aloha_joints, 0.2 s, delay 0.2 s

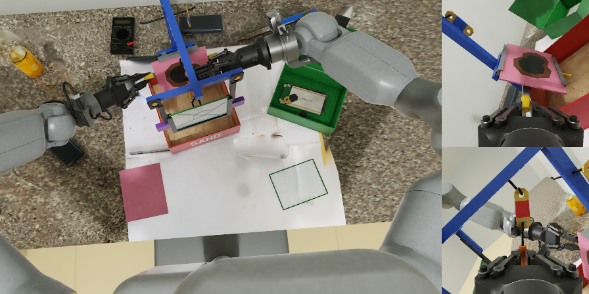R joints 17 51 -75 68 98 -19 -66, 495 51 263, -20 97 -16, 75 5 -66, 11. L joints -34 -44 122 -83 -31 -34 -23, 575 170 114, 56 -74 -36, -69 -19 -70, 15. Camera 129 1 1044, 24 -2 -97, -7 -100 0
[-0.599, -0.763, 2.136, -1.443, -0.545, -0.588, -0.400, 0.17, 0.305, 0.891, -1.313, 1.186, 1.706, -0.335, -1.156, 0.13]

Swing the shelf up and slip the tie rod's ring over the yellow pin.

[-0.645, -0.717, 2.078, -1.451, -0.852, -0.609, 0.016, 0.12, 0.305, 0.891, -1.313, 1.186, 1.706, -0.335, -1.156, 0.00]
